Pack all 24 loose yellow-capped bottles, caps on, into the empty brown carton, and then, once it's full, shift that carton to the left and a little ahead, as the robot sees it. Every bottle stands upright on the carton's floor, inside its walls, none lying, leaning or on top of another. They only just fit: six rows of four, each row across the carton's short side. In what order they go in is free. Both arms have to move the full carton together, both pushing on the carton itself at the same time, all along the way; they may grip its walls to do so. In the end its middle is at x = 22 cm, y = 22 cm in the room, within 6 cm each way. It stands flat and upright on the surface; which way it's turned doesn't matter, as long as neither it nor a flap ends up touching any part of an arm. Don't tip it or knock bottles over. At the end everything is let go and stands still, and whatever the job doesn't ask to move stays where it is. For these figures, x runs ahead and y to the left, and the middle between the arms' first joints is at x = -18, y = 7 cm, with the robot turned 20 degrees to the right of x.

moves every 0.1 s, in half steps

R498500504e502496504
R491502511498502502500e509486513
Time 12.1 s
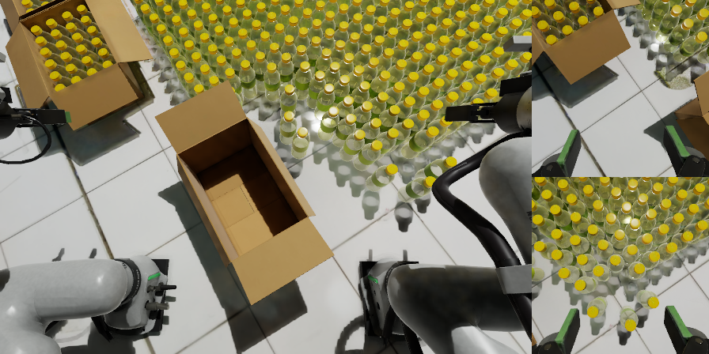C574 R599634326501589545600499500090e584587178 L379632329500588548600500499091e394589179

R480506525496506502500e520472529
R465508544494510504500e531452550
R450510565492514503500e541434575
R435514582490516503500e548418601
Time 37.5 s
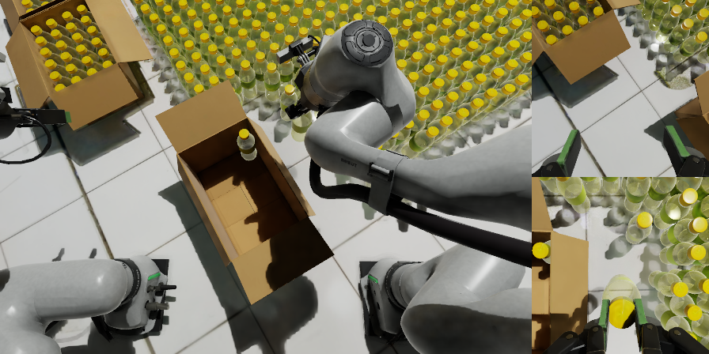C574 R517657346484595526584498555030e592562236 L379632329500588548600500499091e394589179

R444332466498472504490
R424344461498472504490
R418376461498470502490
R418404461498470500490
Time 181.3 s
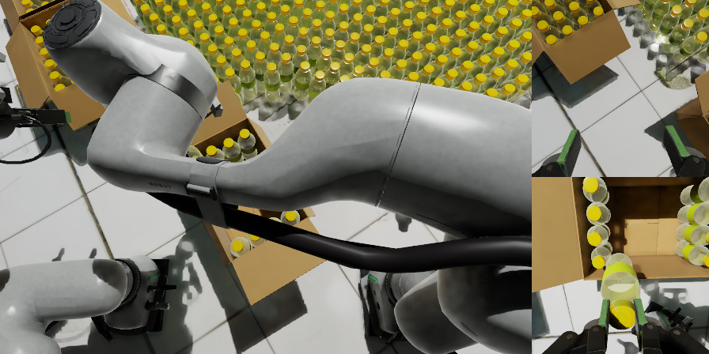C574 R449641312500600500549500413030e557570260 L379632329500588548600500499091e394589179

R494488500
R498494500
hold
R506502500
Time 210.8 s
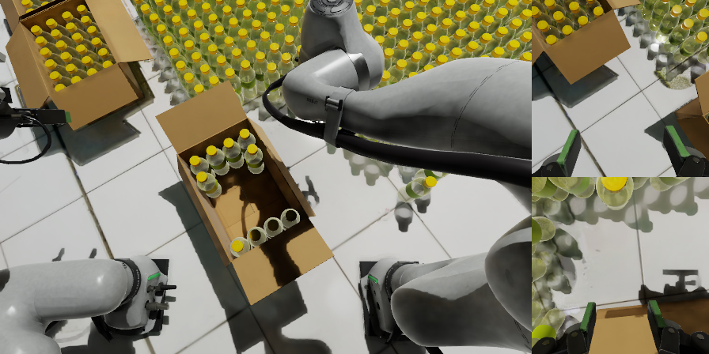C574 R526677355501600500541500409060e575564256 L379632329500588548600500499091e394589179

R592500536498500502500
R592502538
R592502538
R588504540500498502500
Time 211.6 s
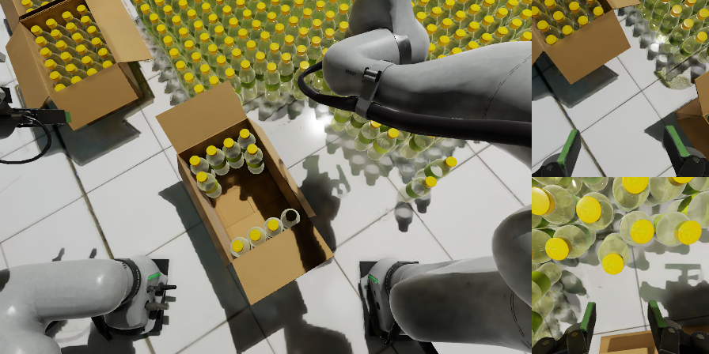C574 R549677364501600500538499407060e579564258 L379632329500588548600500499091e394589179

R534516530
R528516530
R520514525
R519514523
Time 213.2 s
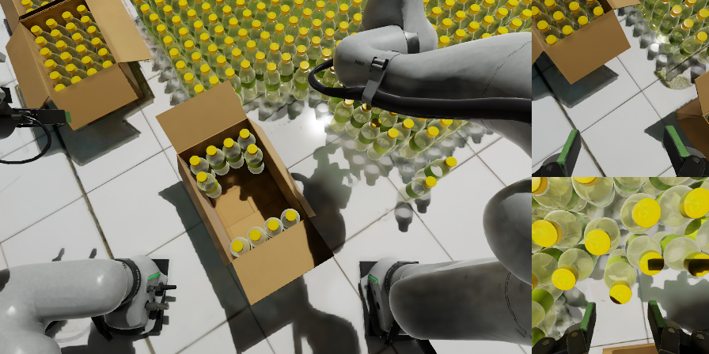C574 R555681369500600500539500408060e579566263 L379632329500588548600500499091e394589179

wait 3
R498512502
R498528504
R498538504
R498544502
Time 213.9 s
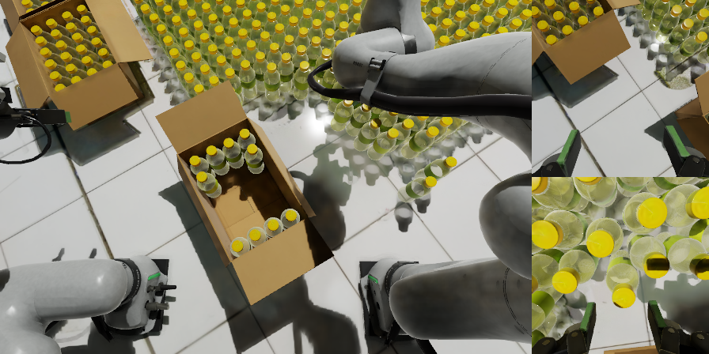C574 R555684370500600500539500408060e579566265 L379632329500588548600500499091e394589179

R498542498
R500536496
R500532494
R501528492
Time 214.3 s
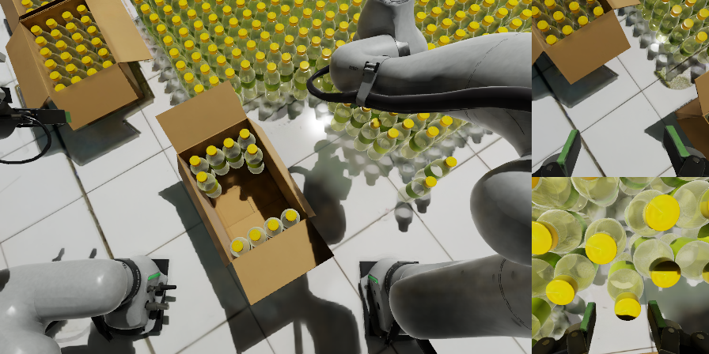C574 R555689371500600500539500408060e578568268 L379632329500588548600500499091e394589179

R501524490
R501522488
R501516488
R501512488
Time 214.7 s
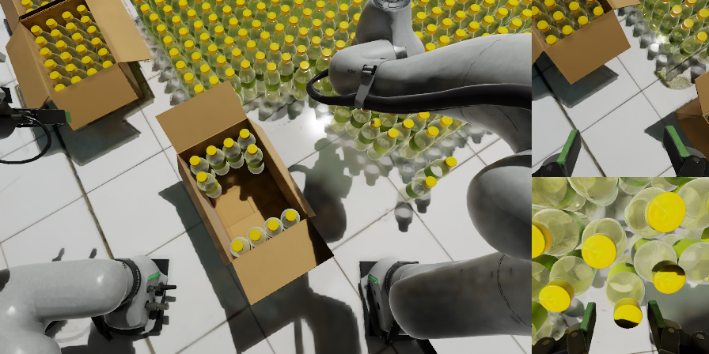C574 R555692371500600500539500408060e578568269 L379632329500588548600500499091e394589179

R501508490500502500460
R501504490500502500460
R501504490500502500460
R501504490500502500460
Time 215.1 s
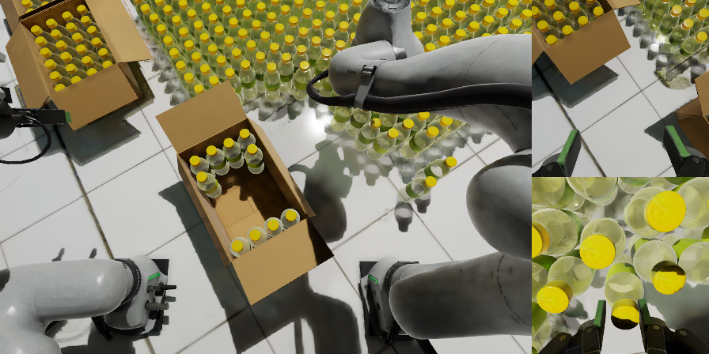C574 R555692370500600500539500408035e578568269 L379632329500588548600500499091e394589179

R501502492500502500461
R501502492500502500469
R501502492500502500470
R501502492500502500470
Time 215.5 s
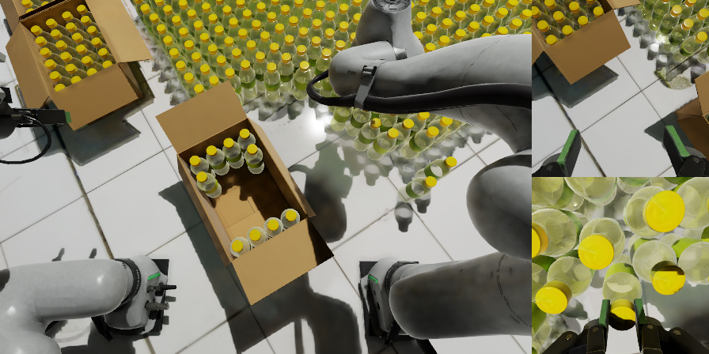C574 R555692370500600500539500408030e578568269 L379632329500588548600500499091e394589179

R501502492
R500502494
R500500494
R500500496
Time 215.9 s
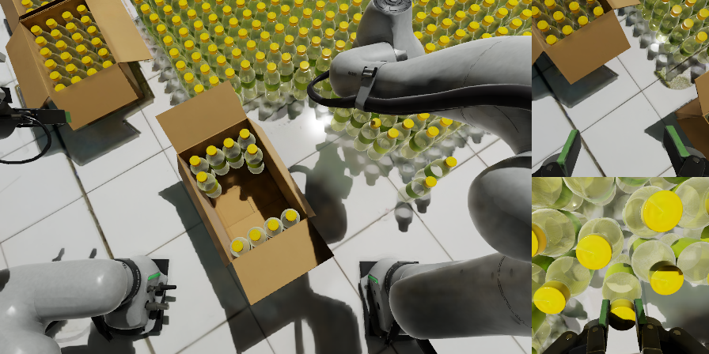C574 R555692370500600500539500408030e578568269 L379632329500588548600500499091e394589179

R494482496
R490464497
R484432497
R478400495500498500490
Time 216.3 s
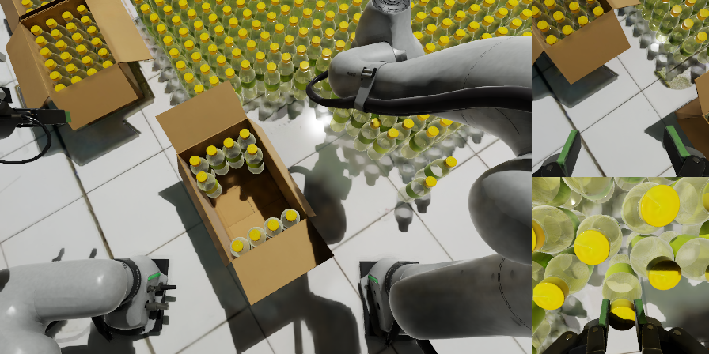C574 R554691369500600500538500408030e578567267 L379632329500588548600500499091e394589179

R459364487
R443340480
R451370483
R436376472500498500490
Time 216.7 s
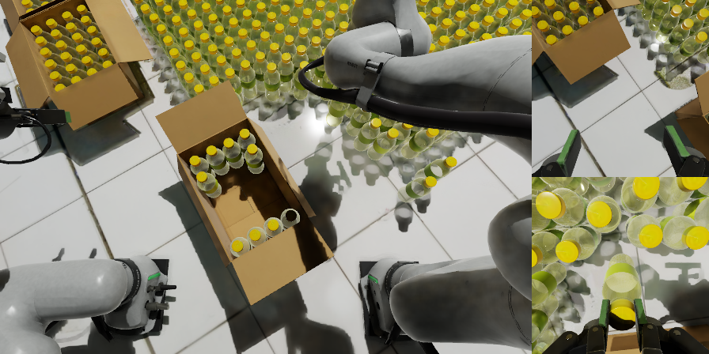C574 R547675366499600500539501408030e578565259 L379632329500588548600500499091e394589179

R424382465
R405378454498496498490
R393372447
R387368443
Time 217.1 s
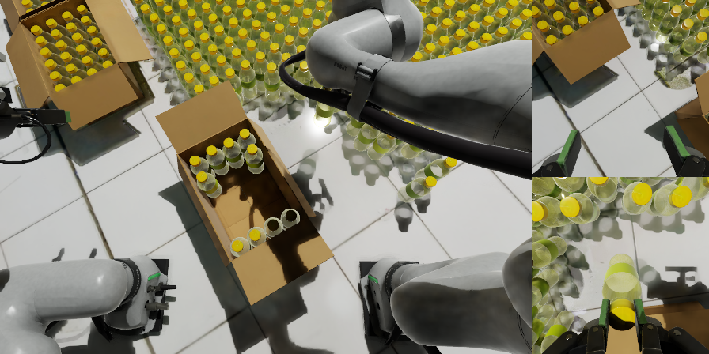C574 R534662358500600500541500409030e578563252 L379632329500588548600500499091e394589179

R390368441
R394370441500498500490
R393372443
R391374445
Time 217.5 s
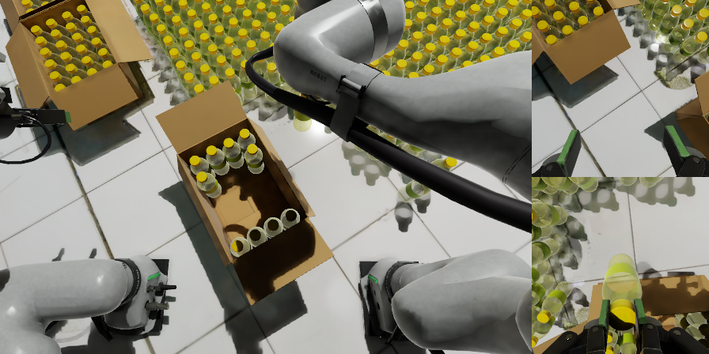C574 R517647348500600500542500409030e578562246 L379632329500588548600500499091e394589179

R389376447
R401388456500498500490
R412398464
R422416471
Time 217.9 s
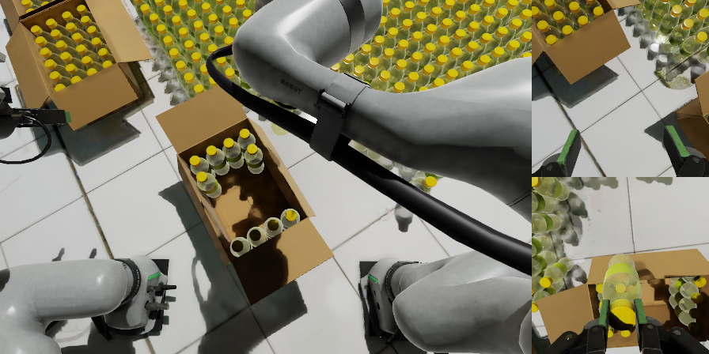C574 R503634340499600501544501410030e576562245 L379632329500588548600500499091e394589179

R424428473498498498490
R418454473
R412476472
R410494472
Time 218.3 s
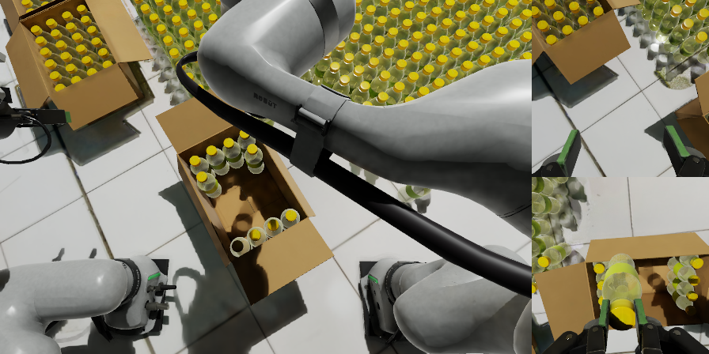C574 R491630333499600500545500411030e574562246 L379632329500588548600500499091e394589179

R412500472498498498490
R411502474
R411500478
R409500480
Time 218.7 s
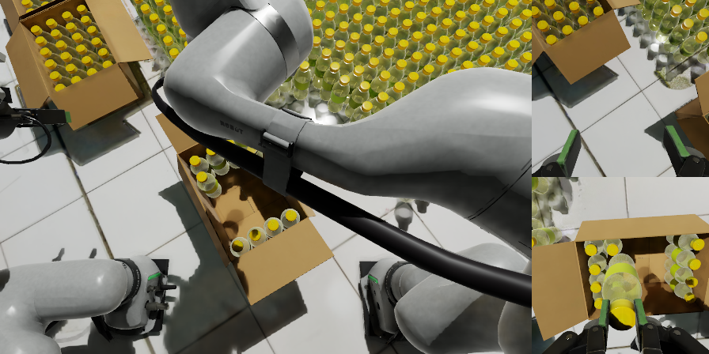C574 R480635325500600498546498411030e570563249 L379632329500588548600500499091e394589179

R409500484504498500490
R432492498
R436490500
R442488504
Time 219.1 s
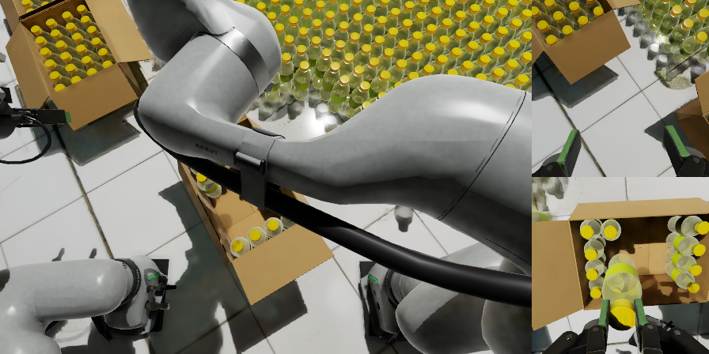C574 R470638320501600497547497412030e567565251 L379632329500588548600500499091e394589179

R442488504506500502490
R451486507506500502490
R455486509
R461484512506498500490
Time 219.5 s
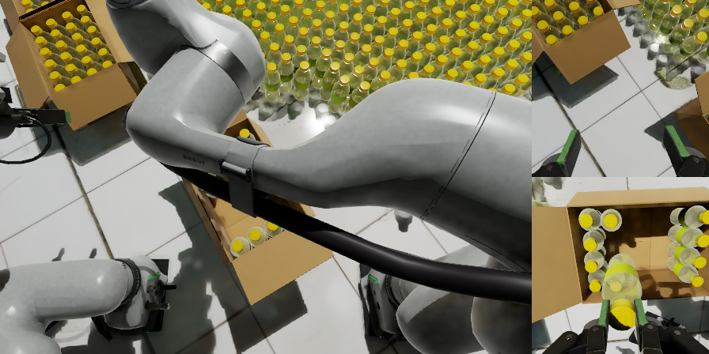C574 R465640318500600497547497412030e565565253 L379632329500588548600500499091e394589179

R461484512
R467482514
R469484516
R471486516
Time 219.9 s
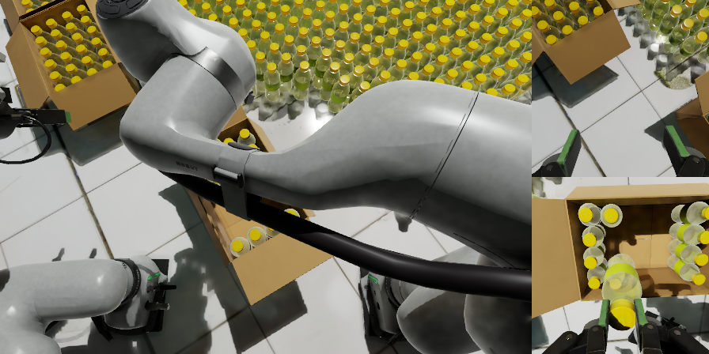C574 R463641316501600497548497412030e563566254 L379632329500588548600500499091e394589179

R473488516
R471488516
R473486516
R477482517
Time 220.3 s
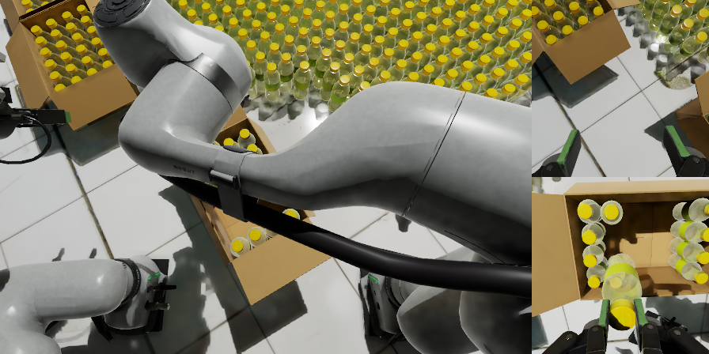C574 R461643316501600497548497412030e562566255 L379632329500588548600500499091e394589179

R481478519
R483476521
R483474521
R483474521
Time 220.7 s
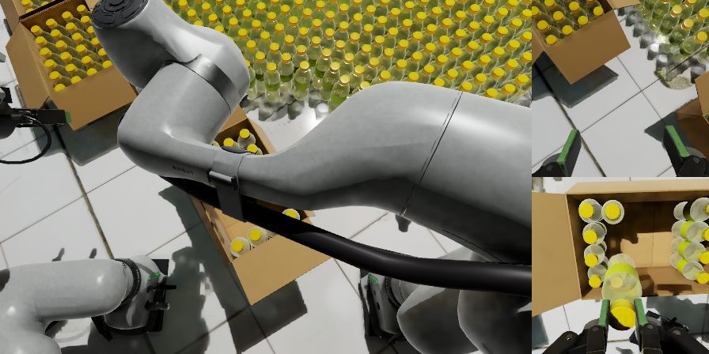C574 R460642316501600498548498412030e562567255 L379632329500588548600500499091e394589179

R485478517
R491486511
R498492506
R504498502
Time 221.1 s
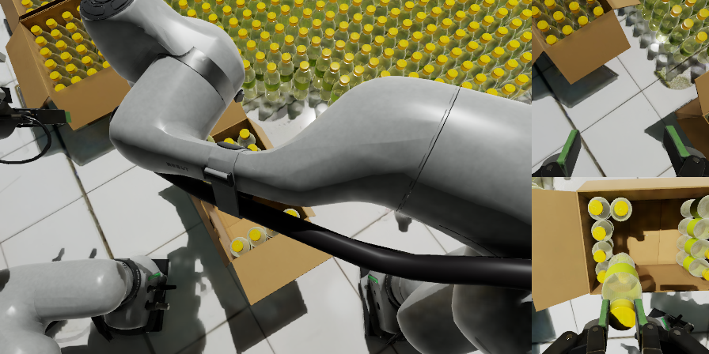C574 R458640318499600500548501412030e561567256 L379632329500588548600500499091e394589179

R506500498
R508500499
R506500496
R504500498
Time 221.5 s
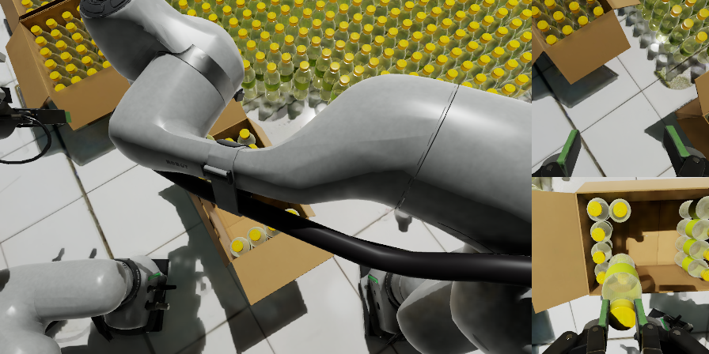C574 R458640318500600500548500412030e561567256 L379632329500588548600500499091e394589179

R504500498
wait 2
R502512500
R502524502
R502546502
R502566502
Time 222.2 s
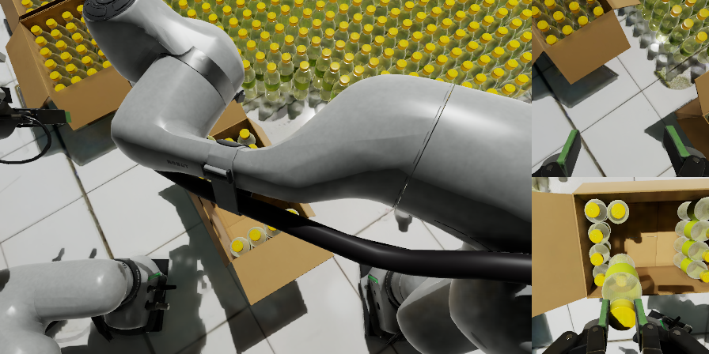C574 R459643318501600499547498412030e560568257 L379632329500588548600500499091e394589179

R500586502
R498598504
R500604502
R500606502
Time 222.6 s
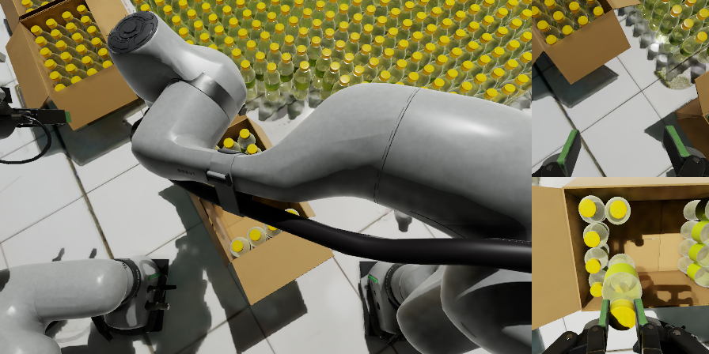C574 R459656318502600498548498412030e559568259 L379632329500588548600500499091e394589179

R502606502
R502604502
R502602504
R502600504
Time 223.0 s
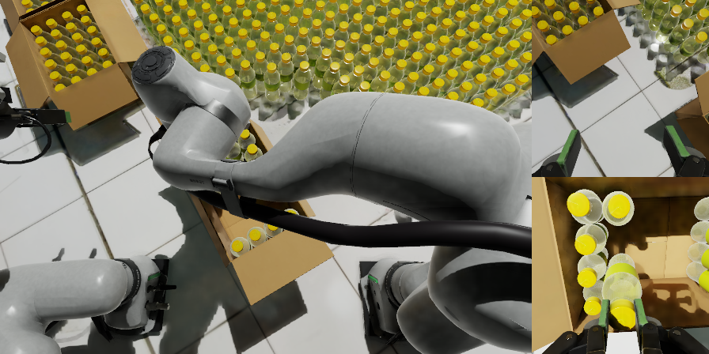C574 R459671318502600498548497412030e557570262 L379632329500588548600500499091e394589179

R502574504
R502566502
R500558502
R500552502
